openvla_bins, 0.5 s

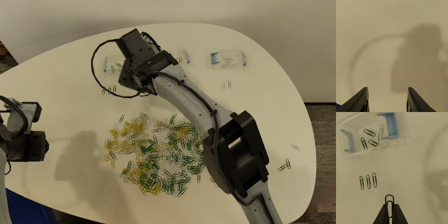R -95 -88 897, -31 1 95, 91 30 29, 7. L -319 84 780, 5 12 99, 100 0 -5, 39. Camera 853, -4 -44 -90

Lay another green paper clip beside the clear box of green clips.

103 130 149 148 122 93 12 128 128 128 128 128 128 104
